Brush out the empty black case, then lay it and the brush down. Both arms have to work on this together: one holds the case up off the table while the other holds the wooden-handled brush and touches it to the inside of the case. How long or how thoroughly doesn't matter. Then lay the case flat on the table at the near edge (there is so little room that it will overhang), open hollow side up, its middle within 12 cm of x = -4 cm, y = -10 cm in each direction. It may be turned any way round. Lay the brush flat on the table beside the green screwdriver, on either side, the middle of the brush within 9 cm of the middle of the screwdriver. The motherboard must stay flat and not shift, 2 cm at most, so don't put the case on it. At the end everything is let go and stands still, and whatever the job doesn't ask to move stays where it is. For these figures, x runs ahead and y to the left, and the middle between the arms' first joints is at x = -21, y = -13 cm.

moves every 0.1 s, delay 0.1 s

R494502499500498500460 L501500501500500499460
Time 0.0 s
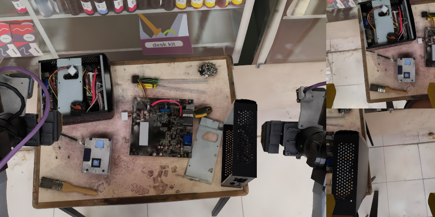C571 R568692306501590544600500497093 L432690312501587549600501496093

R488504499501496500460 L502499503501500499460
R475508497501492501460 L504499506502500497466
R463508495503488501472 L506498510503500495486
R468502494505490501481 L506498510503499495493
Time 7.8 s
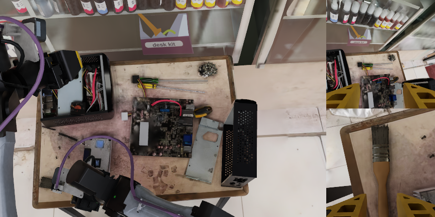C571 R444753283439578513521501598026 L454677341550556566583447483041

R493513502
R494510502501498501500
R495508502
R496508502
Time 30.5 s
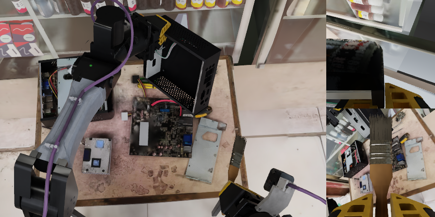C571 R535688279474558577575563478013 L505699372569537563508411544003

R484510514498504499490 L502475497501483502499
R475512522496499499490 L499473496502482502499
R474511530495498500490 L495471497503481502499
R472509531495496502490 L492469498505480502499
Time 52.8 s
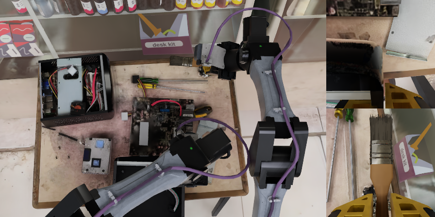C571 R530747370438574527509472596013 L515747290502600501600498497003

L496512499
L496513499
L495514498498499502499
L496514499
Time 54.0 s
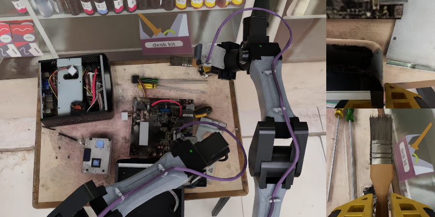C571 R530747370438574527509472596013 L515755290502600501600498497003

L495515498
L496514498
L496514498
L496514499
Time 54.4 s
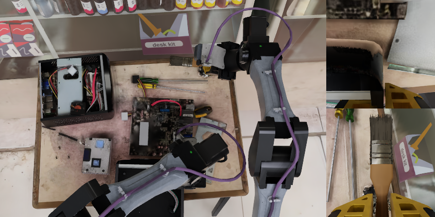C571 R530747370438574527509472596013 L515757290502600501600498497003

L496515498
L496517498
L498519498
L500519499
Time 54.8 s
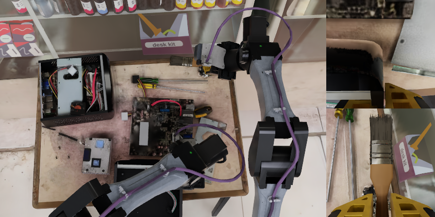C571 R530747370438574527509472596013 L514758290501600501600499497003

L500522499
L499525498
L500500500500500500499
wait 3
L501501501500500500527
L501501501500500500527
L501501500500500499519
L502501499
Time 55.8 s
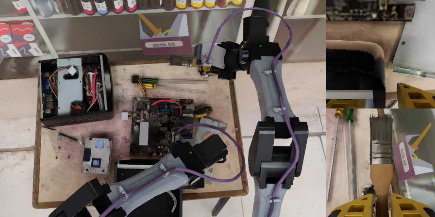C571 R530747370438574527509472596013 L513758290500600503600500497028

L502501498
L503501498
L503501498
L503501498
L503500498
L503499498
L503491498
L503483498
L501469500
L499455502
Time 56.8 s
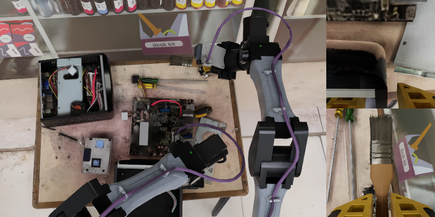C571 R530747370438574527509472596013 L513756290499600502600501497028

L498460502
L489461504500499498500
L479464508501498498500
L476467511501497499500
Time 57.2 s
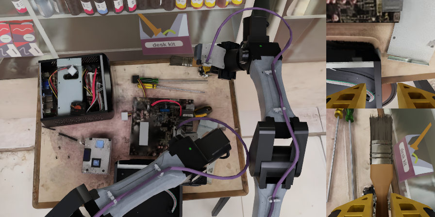C571 R530747370438574527509472596013 L512746292501600504600499496028

R499500500 L472466515503497498500
L470468516504497497500
L465470518505497497500
L473478512503498498500
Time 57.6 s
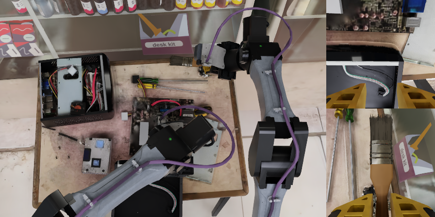C571 R530747370438574527509472596013 L503737298503600509600497501028

R496501501 L470482508503498500500
R492503501 L466486506502498501500
R489504502499500500490 L459484508503497501500
R489504501 L466486506503498500500
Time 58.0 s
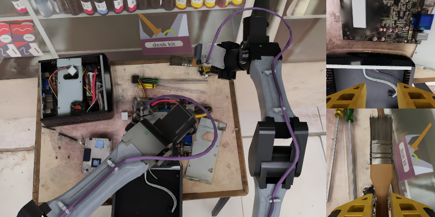C571 R529747370438574527508472596013 L494731302503599514600496505028

R483506503 L466485504504498500500
R479509504497501500490 L465487502503499501500
R475512505497501500490 L459486502504497501500
R480513506497502500490 L466488502503498501500
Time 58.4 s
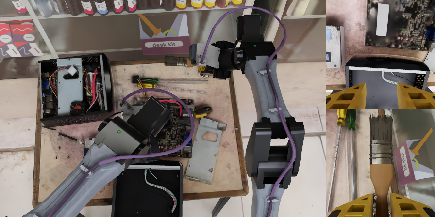C571 R524745371437573527507471595013 L483726305503598520600496508028

R480520505495502499490 L466489499504498501500
R480525506495503499490 L465489497504498501500
R477527508495503499490 L457488497504496502500
R482525506495503498490 L467489498504497501500
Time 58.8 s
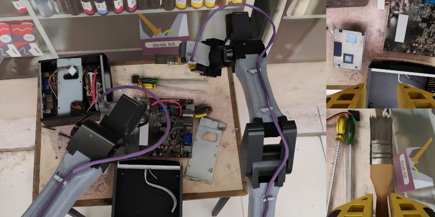C571 R517746371436573525506473596013 L472721305500597525599496512028

R481525507495503498490 L470490495504498502500
R483525508495504498490 L472494493503499502500
R484526507495504498490 L470495493502498502500
R487526505495504498490 L477495495502498502500
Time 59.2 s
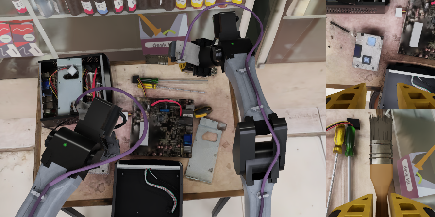C571 R511748372436573523506474597013 L462718304497595530599498516028

R489529504495504498490 L483497495
R492530506495504498490 L488499495501500501500
R493530507495503498490 L487500495
R495527506496503498490 L491499496
